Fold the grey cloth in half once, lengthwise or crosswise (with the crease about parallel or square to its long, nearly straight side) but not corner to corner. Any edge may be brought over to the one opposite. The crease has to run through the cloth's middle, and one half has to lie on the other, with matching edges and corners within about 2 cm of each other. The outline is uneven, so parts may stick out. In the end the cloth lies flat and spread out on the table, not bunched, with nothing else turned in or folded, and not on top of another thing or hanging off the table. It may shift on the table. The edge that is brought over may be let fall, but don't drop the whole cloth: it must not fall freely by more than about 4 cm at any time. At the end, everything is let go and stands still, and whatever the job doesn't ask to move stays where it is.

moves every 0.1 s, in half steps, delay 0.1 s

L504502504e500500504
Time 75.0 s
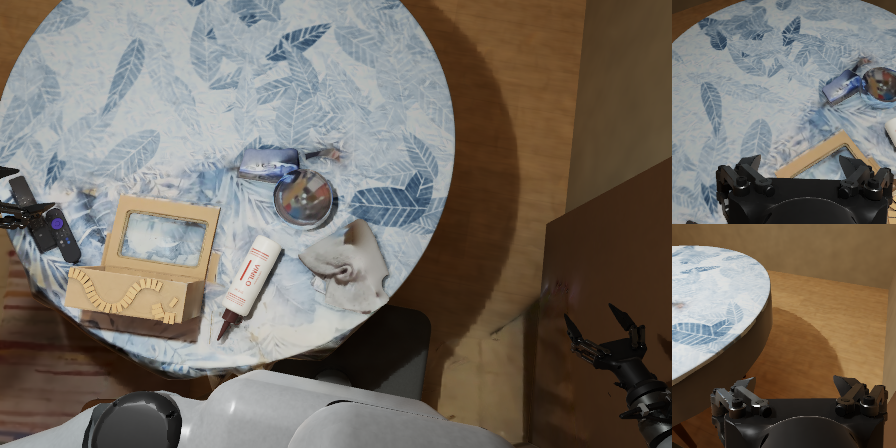C578 R616753265482559579598500522090e560732150 L369714314537583542575500434089e357659197

L519506517502504498500e495502514
L542512535504508496500e492504528
L565518550506510494500e489506543
L586522564507514492500e486508555
L608526571507516492500e485508571
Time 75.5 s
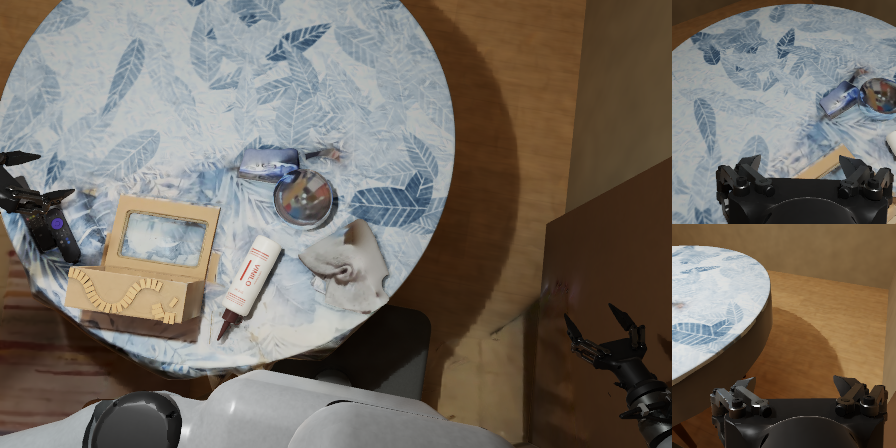C578 R616753265482559579598500522090e560732150 L381717324543580543570501429089e355660205

L629530577509516491500e489510579
L652534572509518487500e492512590
L670538567507520484500e497514600
L684538560505518484500e503514610
L699538547503516482500e510514617
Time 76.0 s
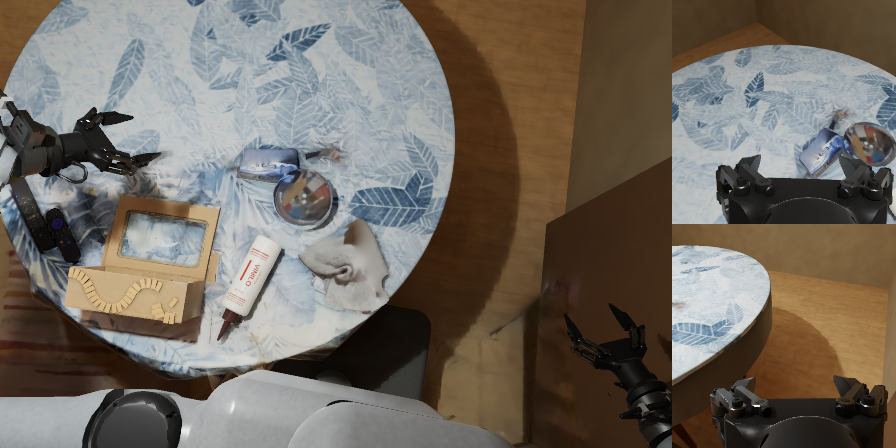C578 R616753265482559579598500522090e560732150 L416724343556571542561500420089e354663226

L709542528499514482500e520516620
L712548508495514484500e532516624
L715552488493512486500e542516625
L708554470489510487500e554516624
L702560445487508491500e564516620
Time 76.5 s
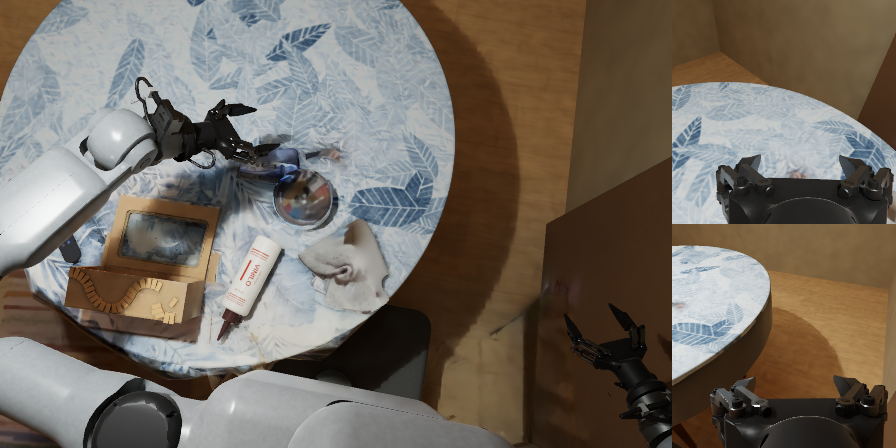C578 R616753265482559579598500522090e560732150 L476736348572561534551488415089e364668261

L685568428484506497500e575516615
L671574405482506501500e585516610
L649580392482504507500e594516600
L627586374479504513500e600514593
L601586366481506517500e605512581
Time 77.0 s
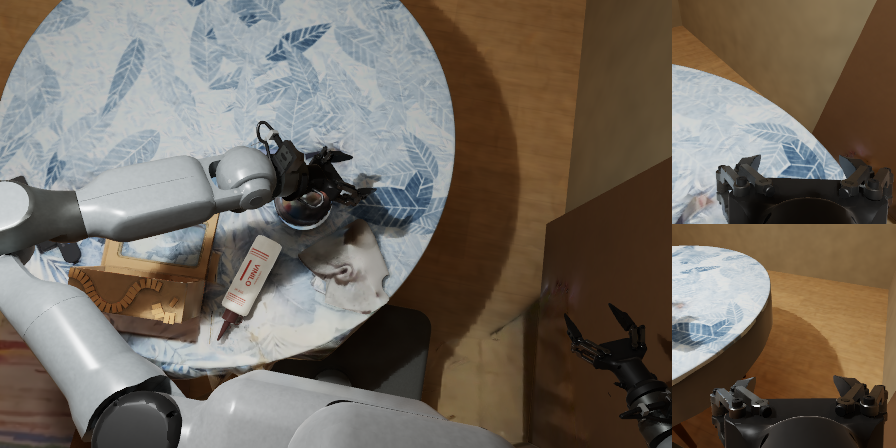C578 R616753265482559579598500522090e560732150 L518756325570568523550476417089e386671288

L573588362484506523500e608510571
L549586363486506527500e610510561
L525580363490506529500e609508549
L502574374494506532500e606508539
L486566381494508532500e600506531
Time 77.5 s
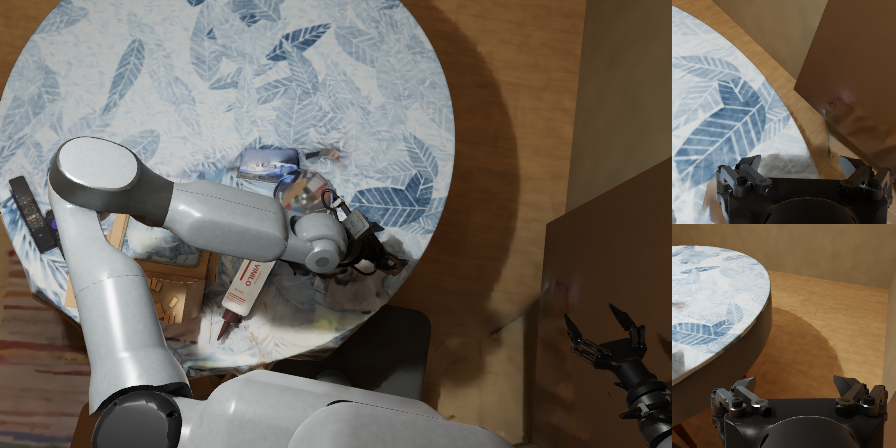C578 R616753265482559579598500522090e560732150 L528777292551585513554480418089e413674304

L473556398498508530500e593504522
L463546415502508530500e583502515
L461536427502508528500e575502511
L464528442503508522500e562502506
L467522456503508518500e548500503
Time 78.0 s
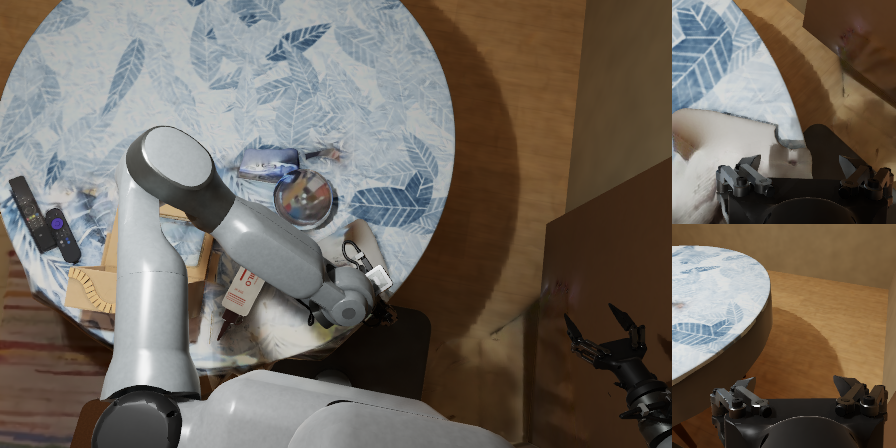C578 R616753265482559579598500522090e560732150 L521788273530595511552494415089e433675308

L474514468501506514500e534500502
L485506483501502508500e520500501
L492504493e508500501
L496502496
L498500496
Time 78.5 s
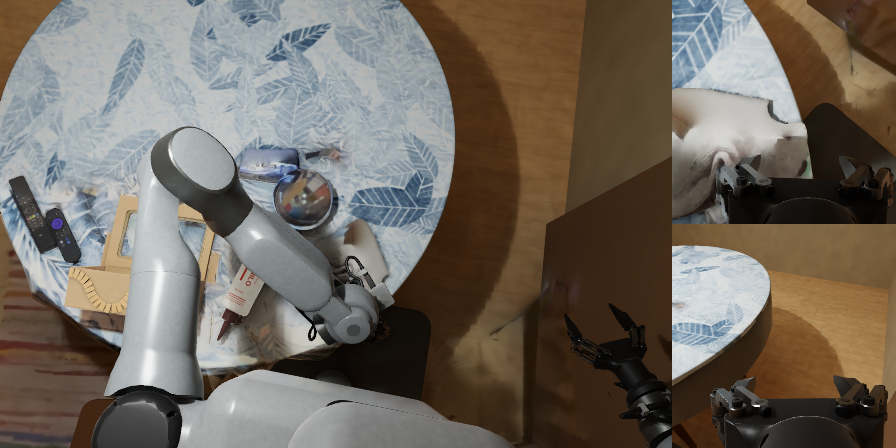C578 R616753265482559579598500522090e560732150 L516791268523597512550499414089e440675308

hold
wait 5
L500514500500500500460
L500530498500500500460
L500538500500500500460
L500538502500500500472
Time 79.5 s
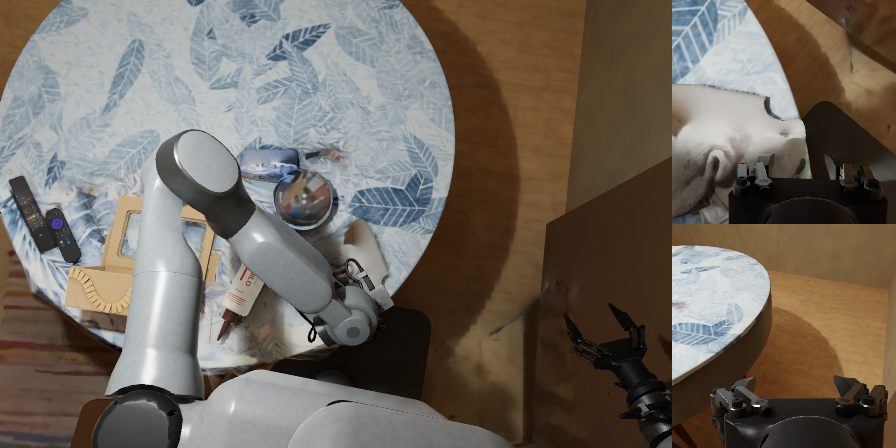C578 R616753265482559579598500522090e560732150 L516795266522597512550499413048e441677308

L500528504500500500484
L500522502500500500494e512500499
L502514504e512496501
L500510506
L500508506
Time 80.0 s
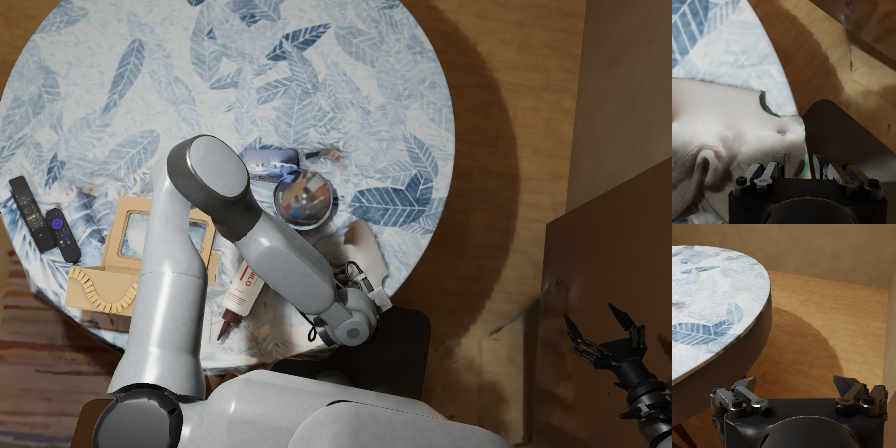C578 R616753265482559579598500522090e560732150 L516800266523597511550498413032e443680308

L500508504
L500506504500500500467
L498504504500500500467
L498502502500500500479
L498502504502500500492
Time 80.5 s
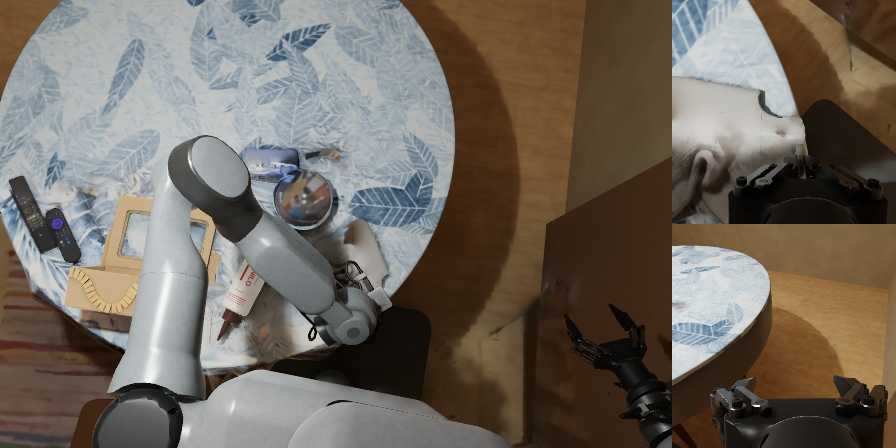C578 R616753265482559579598500522090e560732150 L516801266523597511550498413009e443680308

L500500504502500500492
L500500502500500500492
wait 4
L500492502
L500484502
L498470502
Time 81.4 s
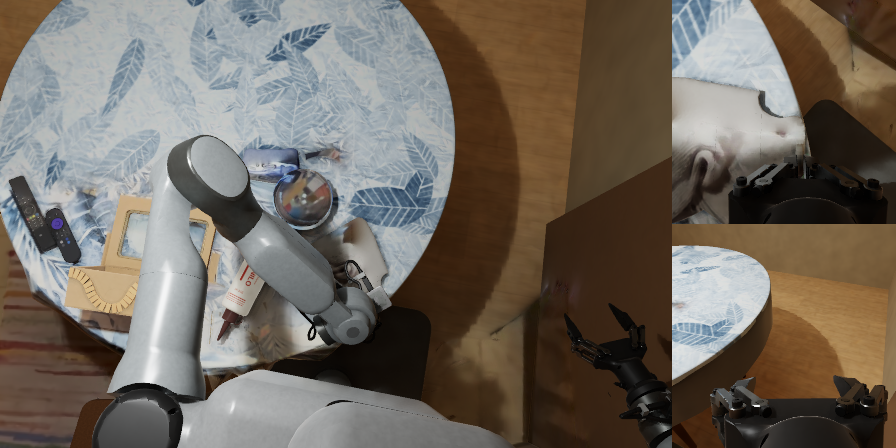C578 R616753265482559579598500522090e560732150 L516800267523597512550499413009e442678308

L498460504
L495450512
L491444517
L484442527
L482442533
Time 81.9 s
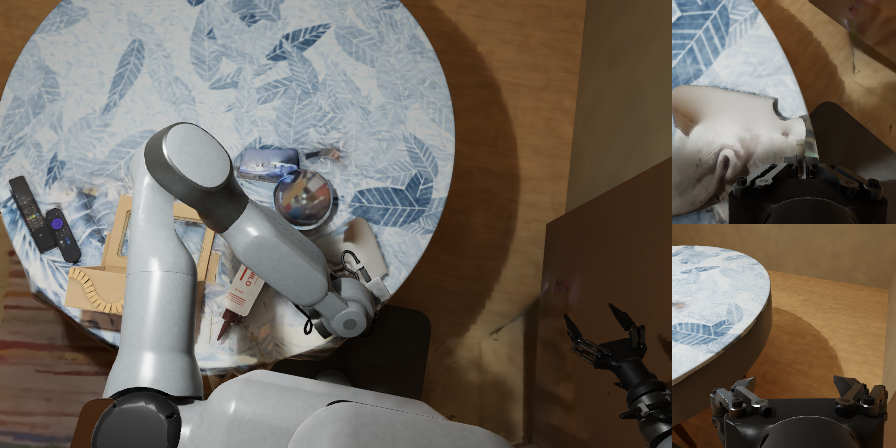C578 R616753265482559579598500522090e560732150 L514789271522597512550499413009e437670309

L477448543494500496492
L473454548490500493492
L466466562485500489492
L464476564479500487492
L457494575477496486492
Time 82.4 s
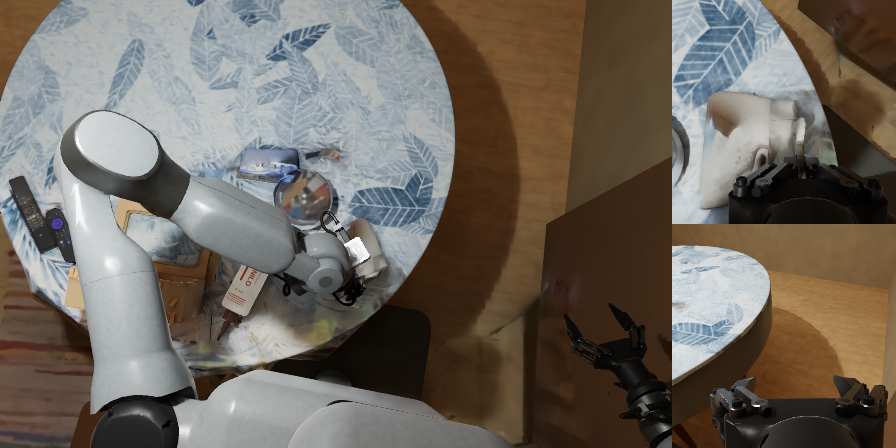C578 R616753265482559579598500522090e560732150 L507778282529596500548486413009e418657306

L461504576475498484492e444468474
L459518573475496486492e475474486
L461526574477496486492
L464536562475498486492
L468540554475498488492e523516512
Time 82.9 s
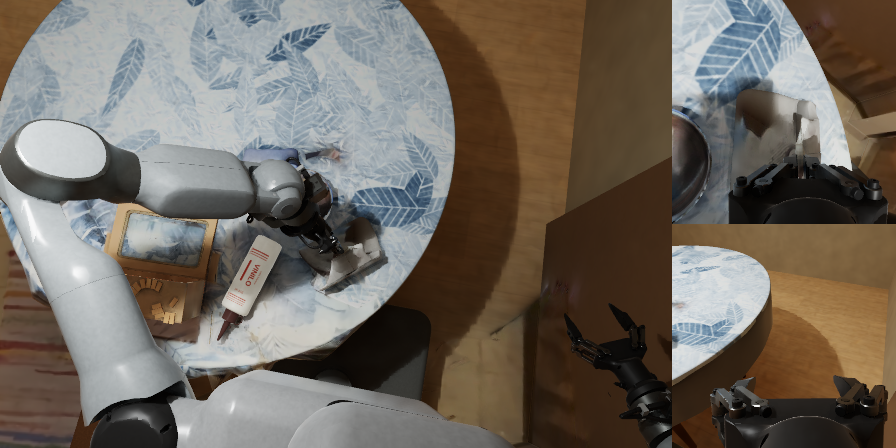C578 R616753265482559579598500522090e560732150 L499780297543587477544457421009e405654301

L475540544481496491492e537510516
L478540537486498493492
L482532523490500495492
L489526517494500498492
L497512508e524500508
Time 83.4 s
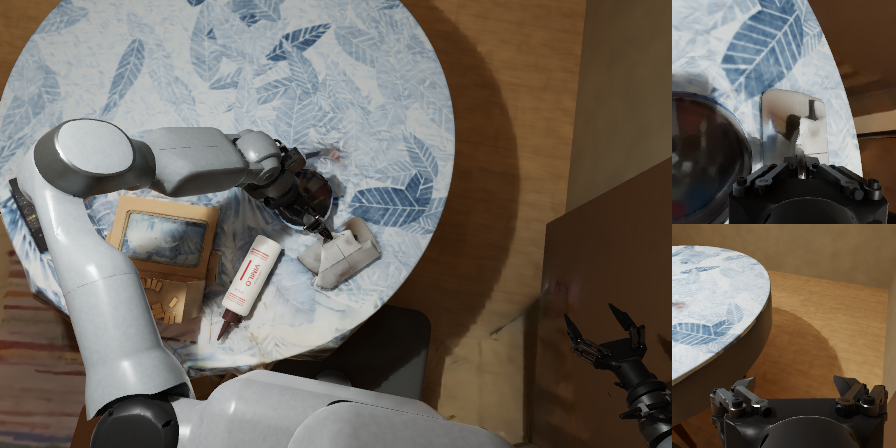C578 R616753265482559579598500522090e560732150 L494788305551579465540442429009e409659304

L498506502e520492507
hold
hold
hold
hold
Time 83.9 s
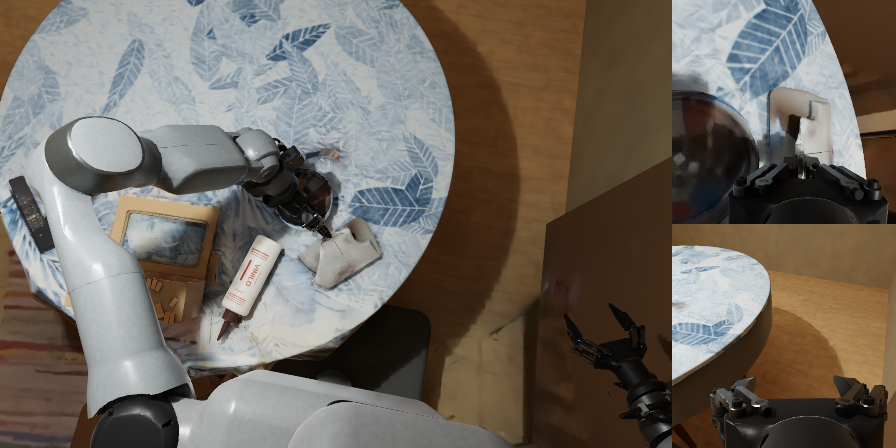C578 R616753265482559579598500522090e560732150 L493789306551578464540442429009e412659304

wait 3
L502500500500500500524
L500500500500500500524
L500500500500500500518
L500500500500500500505
hold
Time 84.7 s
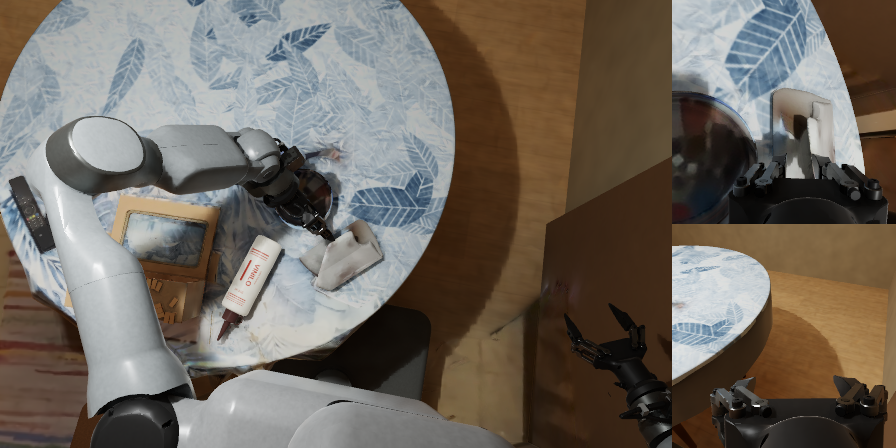C578 R616753265482559579598500522090e560732150 L494789306551578464540442429030e412659305

hold
hold
L498488504500500500508
L495476508500500500508
L491452513506500504516
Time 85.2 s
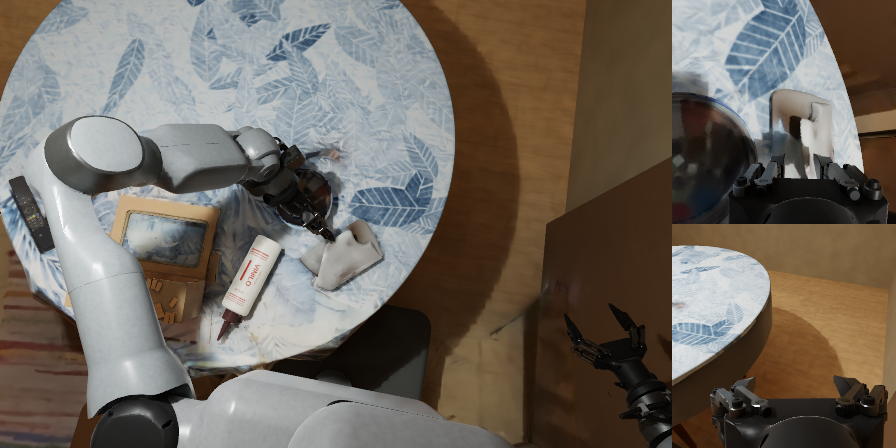C578 R616753265482559579598500522090e560732150 L493786307551578464540442429037e411655304

L489432513510500507512e497420490
L495422512512500505508e503408486
L489428509512502507500
L492448501508502507500
L498466502506500504500
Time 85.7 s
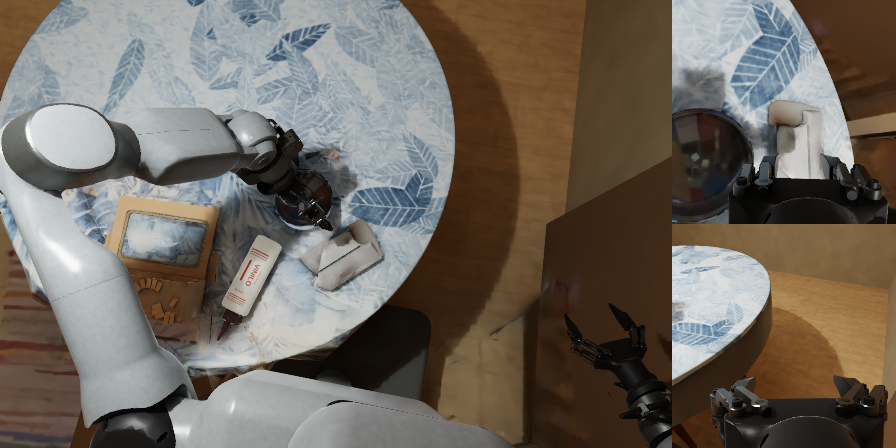C578 R616753265482559579598500522090e560732150 L491770311546584472543451424049e410640301

L498486496e516470497
L498496498e516480499
L496502496
L498500498
L498500498
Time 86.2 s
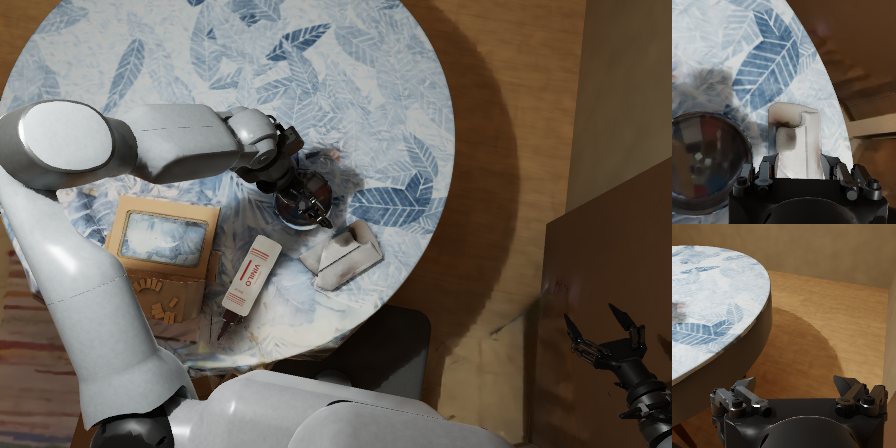C578 R616753265482559579598500522090e560732150 L491768311545585473544452424049e412636300

hold
hold
hold
hold
hold
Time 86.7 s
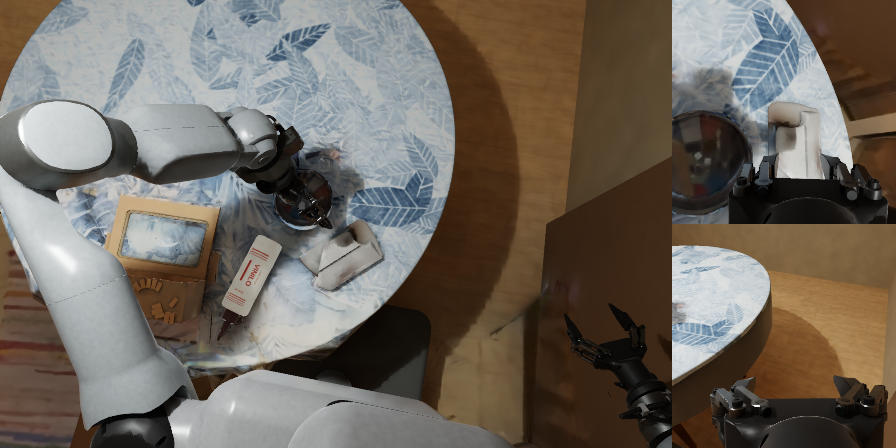C578 R616753265482559579598500522090e560732150 L491768310545585473544452424049e412636300

hold
hold
hold
hold
hold
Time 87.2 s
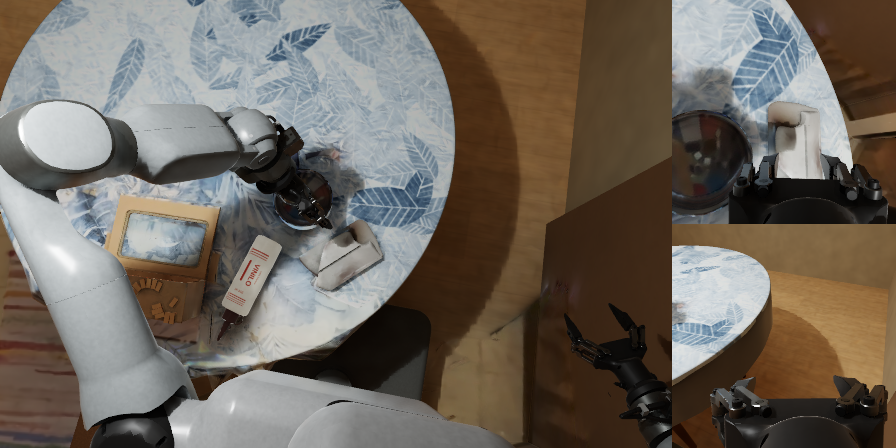C578 R616753265482559579598500522090e560732150 L491768310545585473544452424049e412636300

done
